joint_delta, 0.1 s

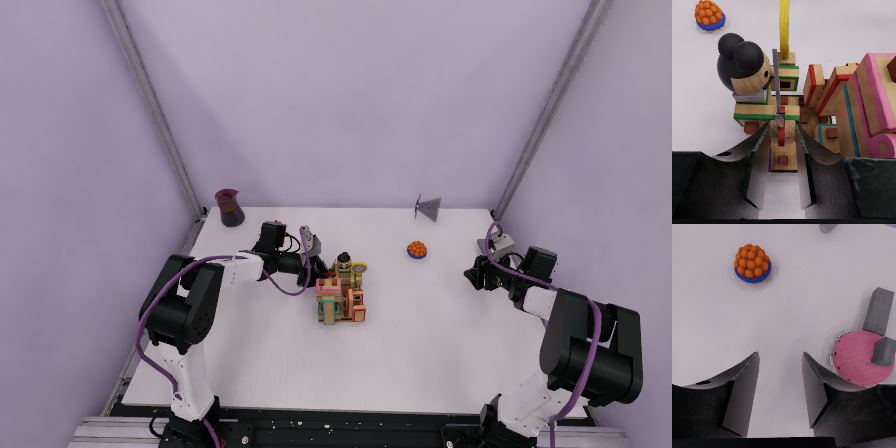R joints -24 93 44 16 -42 -25, 407 -370 99, 84 37 -40, 42 -91 2, 43. L joints -17 109 64 4 67 38, 368 48 111, 1 -97 -24, -100 -2 3, 24. Camera -126 16 825, 70 2 -71, 2 -100 -1

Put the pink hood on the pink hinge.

R421546585494446487501 L503500496487485498476
